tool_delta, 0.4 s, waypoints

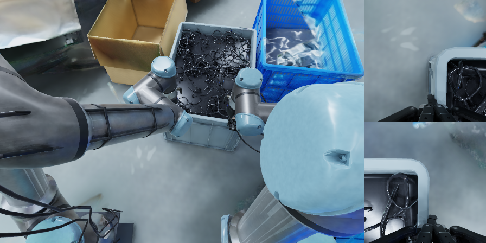R 184 773 377, -1 100 0, -18 0 -98, 0. L -75 774 428, 0 100 -1, 18 1 98, 0. Camera 1126, -3 89 45, 100 3 0

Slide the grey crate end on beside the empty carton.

R502485499500500500500 L499514499499500500500
